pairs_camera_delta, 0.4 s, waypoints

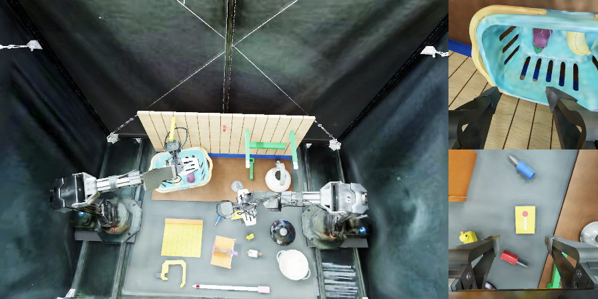R 82 285 1161, -20 45 87, -19 -89 42, 64. L -159 77 1112, 12 -5 99, -96 26 13, 56. Camera 1228, 2 -44 -90

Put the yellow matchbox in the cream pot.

R: position x=-10 y=-4 z=-4 rotation rx=-0.7 ry=-1.5 rz=+0.8
